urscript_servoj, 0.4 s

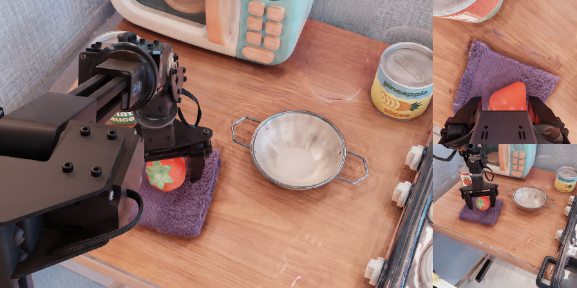R joints 16 16 23 -1 51 -19, 289 82 32, -2 -1 -100, 56 -83 -1, 50. Camera -3 -115 599, 50 24 -83, 43 -90 0
servoj([0.2854, 0.2778, 0.3955, -0.0125, 0.8830, -0.3235])
rq_move(6)

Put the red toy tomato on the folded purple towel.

servoj([0.2886, 0.1421, 0.3013, -0.0175, 1.1082, -0.3209])
rq_move(0)
